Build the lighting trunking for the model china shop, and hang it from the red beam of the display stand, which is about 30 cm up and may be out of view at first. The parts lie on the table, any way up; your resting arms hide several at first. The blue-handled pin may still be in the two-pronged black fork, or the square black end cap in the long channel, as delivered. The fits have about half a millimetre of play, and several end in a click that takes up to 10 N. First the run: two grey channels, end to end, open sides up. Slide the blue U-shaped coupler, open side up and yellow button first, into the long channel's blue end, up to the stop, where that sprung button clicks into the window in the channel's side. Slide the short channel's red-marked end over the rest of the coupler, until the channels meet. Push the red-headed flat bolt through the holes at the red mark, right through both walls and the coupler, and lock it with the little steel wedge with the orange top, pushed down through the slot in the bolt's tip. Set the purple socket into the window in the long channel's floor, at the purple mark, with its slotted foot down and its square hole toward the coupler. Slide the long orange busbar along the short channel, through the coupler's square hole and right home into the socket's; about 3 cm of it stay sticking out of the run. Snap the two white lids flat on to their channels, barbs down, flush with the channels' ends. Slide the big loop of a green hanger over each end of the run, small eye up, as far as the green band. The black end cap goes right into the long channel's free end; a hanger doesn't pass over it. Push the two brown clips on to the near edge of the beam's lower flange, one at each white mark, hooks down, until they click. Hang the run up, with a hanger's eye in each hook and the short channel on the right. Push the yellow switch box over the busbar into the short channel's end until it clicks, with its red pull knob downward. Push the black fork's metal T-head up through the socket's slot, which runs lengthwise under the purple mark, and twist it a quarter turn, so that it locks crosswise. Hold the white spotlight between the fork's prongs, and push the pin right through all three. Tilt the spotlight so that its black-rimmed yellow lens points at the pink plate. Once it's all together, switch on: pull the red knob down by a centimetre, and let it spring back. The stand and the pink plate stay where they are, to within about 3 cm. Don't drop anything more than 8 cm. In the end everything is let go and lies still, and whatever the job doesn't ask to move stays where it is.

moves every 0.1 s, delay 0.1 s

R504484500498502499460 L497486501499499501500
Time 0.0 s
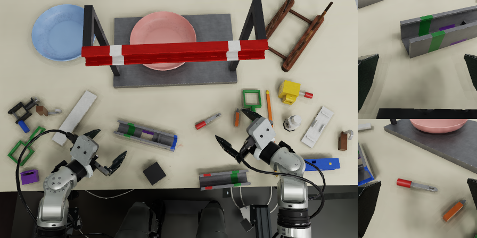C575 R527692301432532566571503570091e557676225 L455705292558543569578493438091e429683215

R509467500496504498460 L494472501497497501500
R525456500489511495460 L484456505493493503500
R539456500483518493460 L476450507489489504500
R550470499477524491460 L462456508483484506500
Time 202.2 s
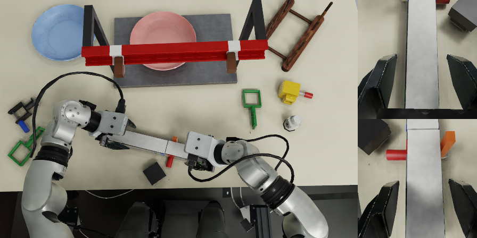C575 R502706284435574517524500597052e559664241 L469702293569570483477499403053e433660253

R496508501 L500505498
R498504500 L500504498e499497500
L499503498
L500502498
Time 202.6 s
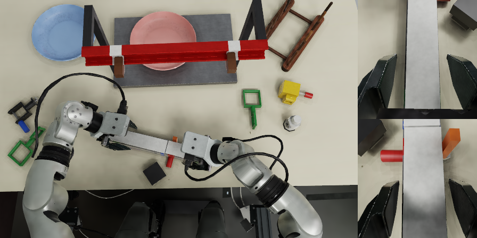C575 R501708284435574517524499597052e557665242 L469703292568571483477499403053e433660253

hold
hold
R499500499500500500460 L500500500501500500460
R499500499500500500460 L500500500500500500460
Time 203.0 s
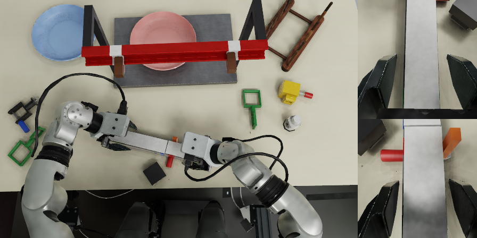C575 R501709284435574517524499597039e557665242 L469703292569571483477499403040e433660253

R499500499500500500461 L500500499500500500460
R499500499500500500463 L500501499499501500467
R499500499500500500463 L500501499500501500467
R499500499500500500463 L500501500500500500467
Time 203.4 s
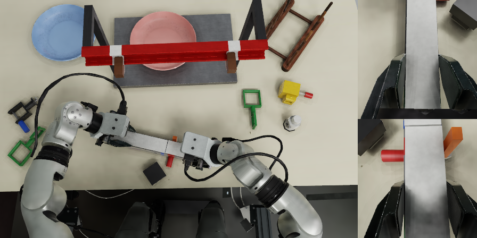C575 R501709284436575517525499597038e557665242 L469703292569571483477499403034e433659253

hold
hold
hold
hold
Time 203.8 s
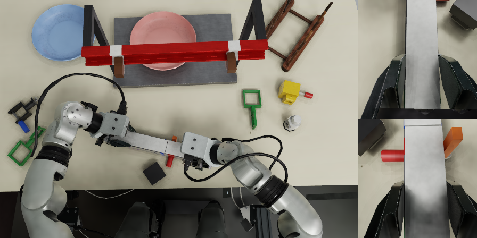C575 R501708284436575517525499597038e557665242 L469703292569571484477500403034e433659254

R501501500 L499501499
R502501500 L498501500
R502501500 L497501500499500501490
R503502500500501499490 L495501501
R503502501 L495501501
R504502501 L495501501
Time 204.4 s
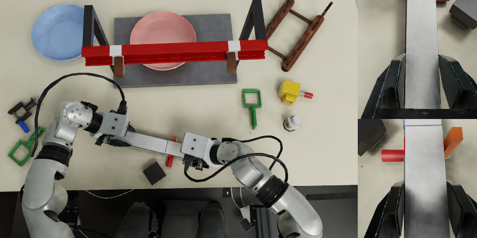C575 R501709284435574517524499597038e557665242 L469703292569570483476499403034e433659254

R504502501 L495501501
R504502501 L495501500e497496500
R504502501 L496501500e496496499
R504502500 L496501500
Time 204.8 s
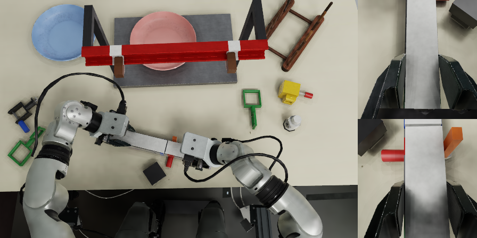C575 R501709284435574517524499597038e557665242 L468703292569570483476499403034e434659254

R504502501 L496501501
R503502501 L496501500
R503502501 L497500500
R503502501
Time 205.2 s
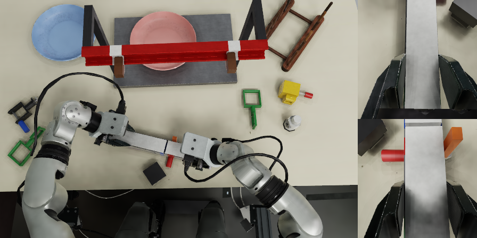C575 R501709284435574517524499597038e557665242 L468703293569571483477499403034e433659254

R503501500
R503501500
R503501500
R502501501
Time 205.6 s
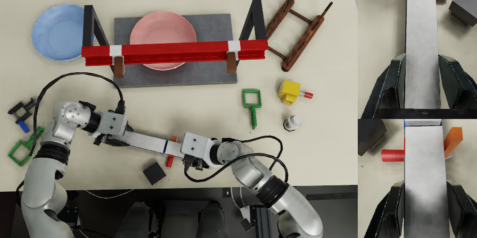C575 R501709284435574517524499597038e557665242 L467703293569571483477499403034e433659254

R502501501 L500500500500499501540
R502501500 L500500500500499501540
R502501500 L502500501501500500540
L506498502502501498531
L504498502502501498516
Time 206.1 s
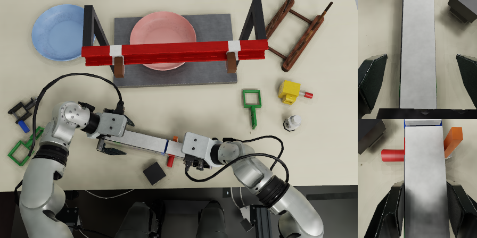C575 R501709284436574518525498597038e558665242 L466704292567572483478497403083e433658254

L502498501501500499507
L502498501
hold
hold
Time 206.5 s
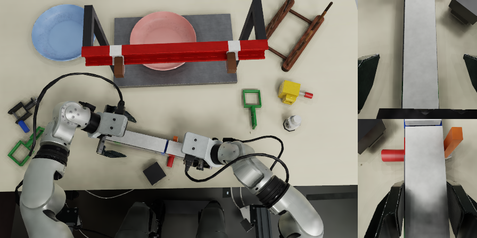C575 R501709284436575518525498597038e558665242 L467704292568572483478498403089e433658254

L496494501
L493489502
L491484503
L491482504501499498500
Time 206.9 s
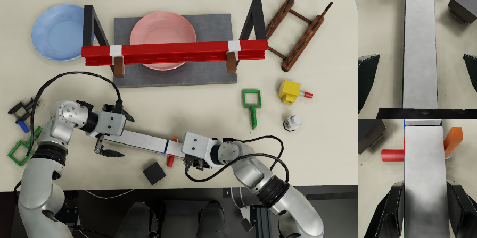C575 R501709284436575518525498597038e558665242 L465701293568572484478499403089e432657254

L499481508502494493500
L507479512502490489500
L521477518503483481500
L530477522504478476500
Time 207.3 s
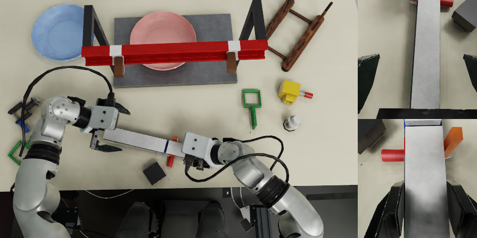C575 R501709284436575518525498597038e558665242 L467695297576564493489503401089e430657252

L532477525505472473500
L532477527505470473500
L522479527504468474500e491509486
L516479527503467474500
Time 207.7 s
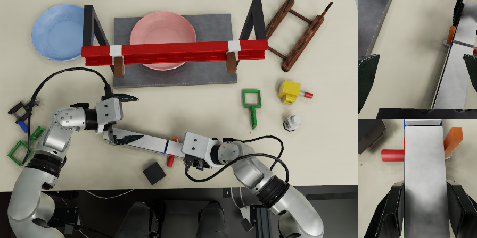C575 R501709284436575518525498597038e558665242 L477689306589538527526506404089e426660248

L501484524500465476500
L494487522498464477500
L480487518498463481500
L471490515496462483500
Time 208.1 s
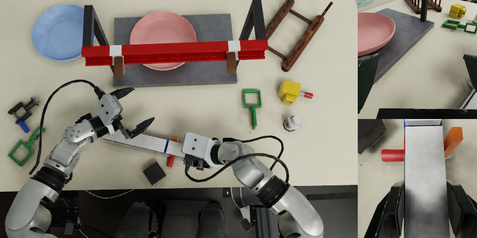C575 R501709284436575518525498597038e558665242 L475687314575519563566492425089e423664242

L462494508495462485500
L457496504494462486500
L449501496493462489500
L444503491492461491500
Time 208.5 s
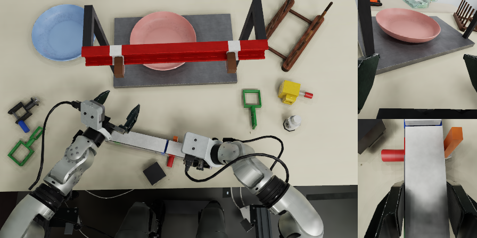C575 R501709284436575518525498597038e558665242 L460688316540518590590476464089e420666234

L440506481491461493500
L438508474490461495500
L438509465490462497500
L439510461489462499500
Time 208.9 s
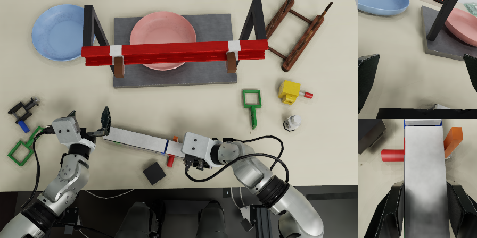C575 R501709284436575518525498597038e558665242 L436694307495531595594470515089e416665225

L441511455489464501500
L443512451489465502500e495494476
L446513448488467502500e496494477
L449511450489469503500
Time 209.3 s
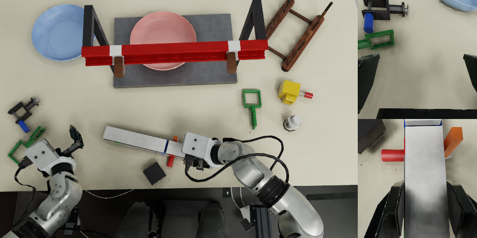C575 R501709284436575518525498597038e558665242 L415700289455545577578478558089e413662218

L458507459492475503500
L465507466493479503500
L480503480496488502500
L489501490498495502500
